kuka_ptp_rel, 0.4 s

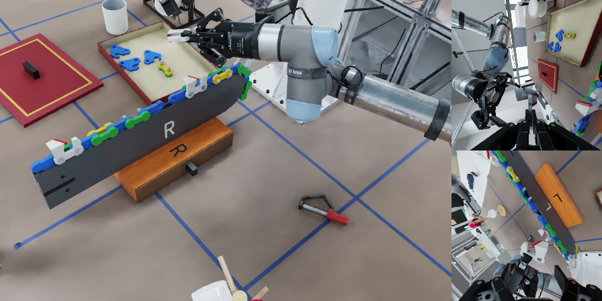R joints 50 -59 106 -45 145 129, 425 -79 372, -10 73 -67, -60 -58 -55, 86. L joints -24 -121 -100 -167 -82 84, 425 -34 341, 47 -86 -22, 7 28 -96, 9. Camera 936 621 904, -47 -46 -75, -75 66 7

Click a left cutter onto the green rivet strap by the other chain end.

R: PTP_REL {A1 0.00, A2 -0.01, A3 0.09, A4 -0.07, A5 -0.03, A6 -0.01}
L: PTP_REL {A1 -0.37, A2 -0.18, A3 -0.10, A4 0.60, A5 -0.77, A6 11.92}
L: GRIP(0.1)
